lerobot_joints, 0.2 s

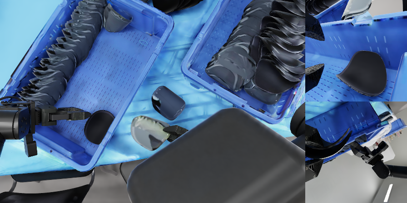R joints 32 -36 45 -96 65 -5 -49, 161 -32 178, 78 63 2, 26 -35 90, 22. L joints -55 48 -78 -72 -123 -48 61, 364 176 152, -27 -73 -63, 55 42 -72, 49. Camera 156 21 996, 14 -8 -99, -51 -86 0
{"right_j1.pos": 32.1, "right_j2.pos": -36.4, "right_j3.pos": 44.9, "right_j4.pos": -96.0, "right_j5.pos": 64.9, "right_j6.pos": -4.5, "right_j7.pos": -49.2, "right_grip.pos": 23, "left_j1.pos": -55.2, "left_j2.pos": 48.0, "left_j3.pos": -77.5, "left_j4.pos": -71.7, "left_j5.pos": -123.3, "left_j6.pos": -48.0, "left_j7.pos": 61.1, "left_grip.pos": 52}

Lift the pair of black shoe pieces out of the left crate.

{"right_j1.pos": 30.9, "right_j2.pos": -37.4, "right_j3.pos": 45.5, "right_j4.pos": -96.7, "right_j5.pos": 68.7, "right_j6.pos": -2.2, "right_j7.pos": -43.2, "right_grip.pos": 0, "left_j1.pos": -59.6, "left_j2.pos": 42.8, "left_j3.pos": -82.5, "left_j4.pos": -68.5, "left_j5.pos": -131.3, "left_j6.pos": -48.6, "left_j7.pos": 64.2, "left_grip.pos": 53}
